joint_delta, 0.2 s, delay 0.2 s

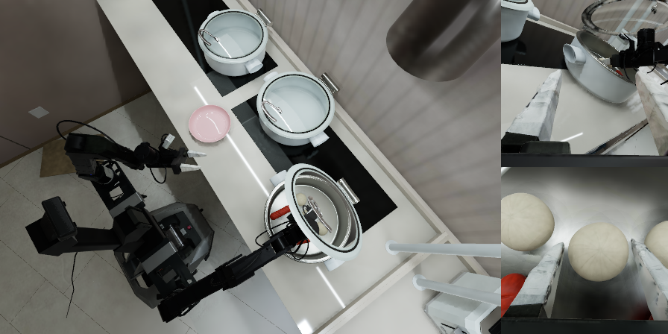R joints -9 148 -142 37 9 -9, 612 -394 64, 72 6 -70, 8 -100 0, 65. L joints -40 117 -45 -80 -2 -33, 400 6 186, 76 -64 12, -60 -61 52, 67. Camera 371 -336 1009, 19 24 -95, 79 -61 0

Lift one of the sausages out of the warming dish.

R499402629494516577501 L500500500500500500499
